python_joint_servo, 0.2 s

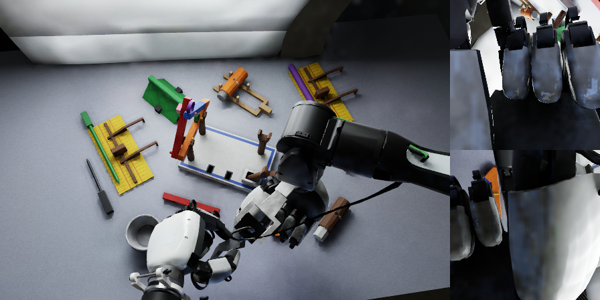R joints -11 -82 63 -2 -88 48, 283 -2 115, -31 77 -56, -3 58 82, 24, tips 23 98 80, 27 52 86, 23 74 8, 40 72 -2, 58 70 -13. L joints 59 -73 23 119 89 -109, 270 23 98, 24 -92 -32, 94 30 -16, 17, tips 35 -92 68, 36 -53 75, 15 -76 6, 30 -74 -6, 46 -72 -18. Camera 166 40 744, 40 -2 -92, -6 -100 0
right.servo_j([-0.188, -1.431, 1.094, -0.037, -1.530, 0.835])
right.gripper.move(0.024)
right.move_thumb(0.023, 0.098, 0.080)
right.move_index(0.027, 0.052, 0.086)
right.move_middle(0.023, 0.074, 0.008)
right.move_ring(0.040, 0.072, -0.002)
right.move_little(0.058, 0.070, -0.013)
left.servo_j([1.035, -1.277, 0.403, 2.081, 1.550, -1.910])
left.gripper.move(0.017)
left.move_thumb(0.035, -0.092, 0.068)
left.move_index(0.036, -0.053, 0.075)
left.move_middle(0.015, -0.076, 0.006)
left.move_ring(0.030, -0.074, -0.006)
left.move_little(0.046, -0.072, -0.018)

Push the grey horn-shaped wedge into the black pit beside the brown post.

right.servo_j([-0.199, -1.442, 1.059, -0.059, -1.524, 0.894])
right.gripper.move(0.030)
right.move_index(0.027, 0.052, 0.085)
left.gripper.move(0.000)
